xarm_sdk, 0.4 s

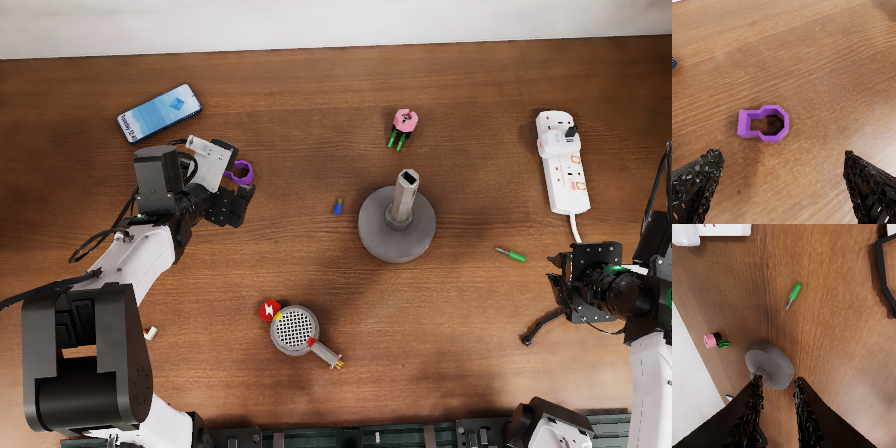R 229 -288 176, 48 16 -86, -87 4 -48, 20. L 433 202 77, 63 -35 -69, -47 -88 2, 87. Camera 33 24 906, 35 0 -94, -4 -100 -1
right.set_servo_cartesian([228.7, -287.5, 176.0, -150.7, 9.2, -87.2])
right.set_gripper_position(185)
left.set_servo_cartesian([432.8, 202.0, 76.5, 178.7, -46.4, -27.2])
left.set_gripper_position(788)

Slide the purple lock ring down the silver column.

right.set_servo_cartesian([228.7, -287.5, 176.0, -150.7, 9.2, -87.1])
right.set_gripper_position(184)
left.set_servo_cartesian([456.7, 209.3, 66.2, 179.8, -45.5, -27.1])
left.set_gripper_position(792)
